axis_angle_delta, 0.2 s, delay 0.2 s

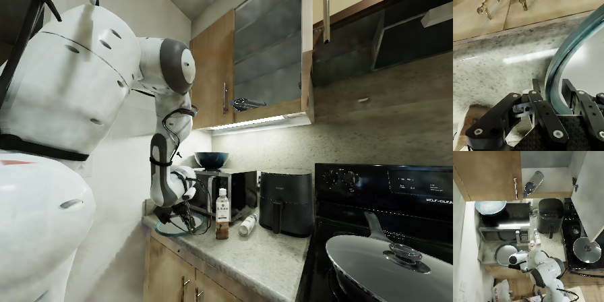R 521 162 20, 40 -17 -90, 41 91 0, 35. Camera -29 -287 359, 90 44 6, 44 -90 1

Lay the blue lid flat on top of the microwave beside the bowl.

position: 0.0 0.0 0.0; gripper: 0.0
